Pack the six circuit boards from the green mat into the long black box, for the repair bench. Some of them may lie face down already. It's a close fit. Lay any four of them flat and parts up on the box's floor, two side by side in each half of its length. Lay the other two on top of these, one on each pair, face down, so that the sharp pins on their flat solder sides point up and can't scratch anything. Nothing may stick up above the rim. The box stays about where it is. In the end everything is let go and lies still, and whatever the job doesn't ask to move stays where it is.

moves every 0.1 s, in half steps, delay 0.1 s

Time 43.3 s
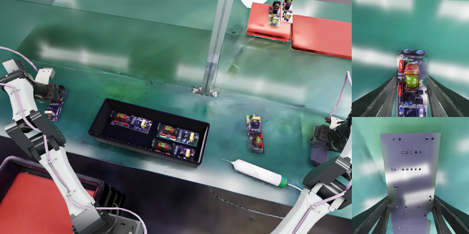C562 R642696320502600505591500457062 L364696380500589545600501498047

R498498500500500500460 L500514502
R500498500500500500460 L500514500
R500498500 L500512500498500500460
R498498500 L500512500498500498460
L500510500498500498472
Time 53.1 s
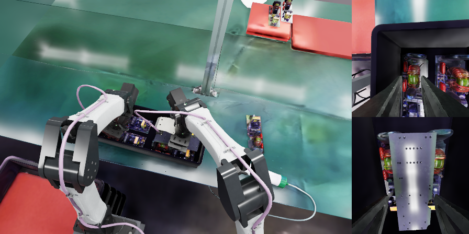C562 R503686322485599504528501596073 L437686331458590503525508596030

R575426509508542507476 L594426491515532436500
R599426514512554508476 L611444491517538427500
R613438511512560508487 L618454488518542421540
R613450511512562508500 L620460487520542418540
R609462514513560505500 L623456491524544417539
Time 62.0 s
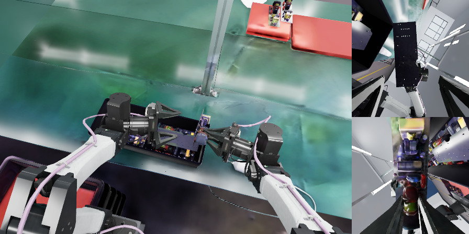C562 R520653314413518546489583445021 L502652321597519511511414550087

R485470497515494505490
R493470497517496503490
R493470497519496502490
R493472495519494502490
R493472495518494500490
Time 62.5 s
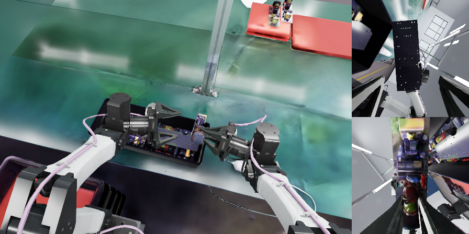C562 R519652314412517545488583445021 L502652321597519511511414550087

R492474493516494501490
R494478493513496501490
R495482495510496500490
R497486496508498500490
R500488498
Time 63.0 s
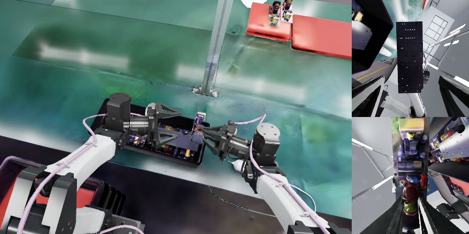C562 R519650313411514544488585449021 L502652321597519511511414550087

R500490500
R502494500
hold
hold
hold
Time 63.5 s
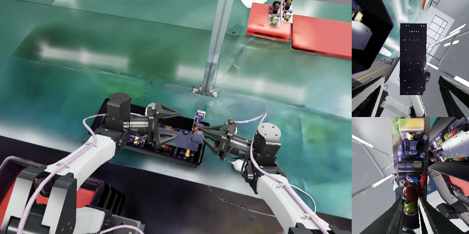C562 R518649313411513544489587452021 L502652321597519511511414550087

hold
L514500509502500500500
L528500517504502501500
L550504522
L561510530
L560510530
L551506530504496499500
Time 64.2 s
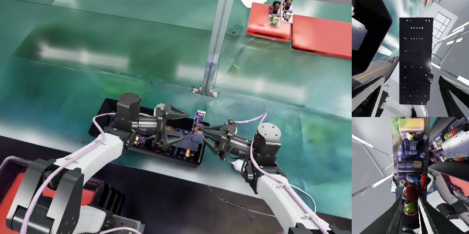C562 R518649313411513544489587452021 L511655320598521507515415550087

L539500529506494499500
L532498528506494499500
L524498526506496499500
L519500523
L513500522
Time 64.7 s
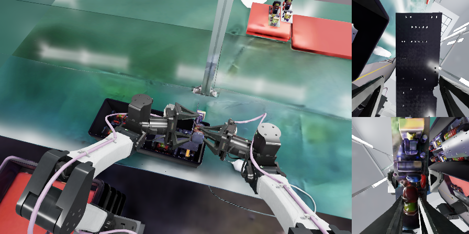C562 R518649313411513544488587451021 L517655321598521507514414550087

L508500521
L506498519
L504500520
L504500520
L504500520
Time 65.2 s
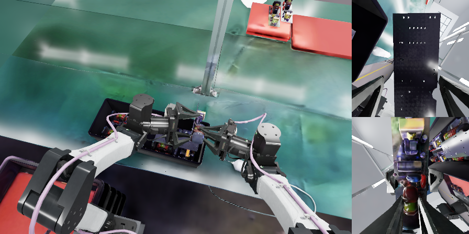C562 R518649313411513544488586451021 L518655321598520507514414549087

L503500516
L502498510
L501498506
hold
hold
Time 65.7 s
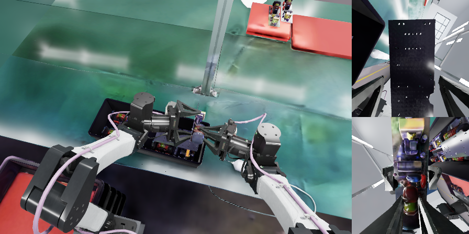C562 R518649313411513544488586451021 L518655324598520509513413548087

hold
hold
L500500500498500500460
L500502500498500500460
L500502500498500500460
